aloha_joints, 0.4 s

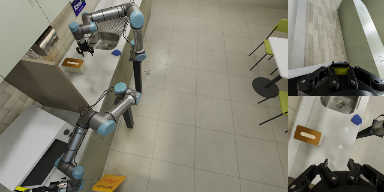R joints 121 -87 89 -92 -90 -78, 373 73 309, -1 -1 -100, -95 -32 1, 79. L joints 162 -28 56 -74 -225 234, 333 1171 255, 82 26 51, -49 -15 86, 39. Camera -353 928 1293, 10 -47 -87, -98 -21 0
[2.834, -0.487, 0.972, -1.288, -3.933, 4.077, 0.45, 2.111, -1.519, 1.559, -1.610, -1.572, -1.360, 0.90]

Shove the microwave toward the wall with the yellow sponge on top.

[2.868, -0.541, 1.038, -1.297, -3.881, 3.992, 0.00, 2.111, -1.519, 1.559, -1.610, -1.572, -1.360, 0.90]
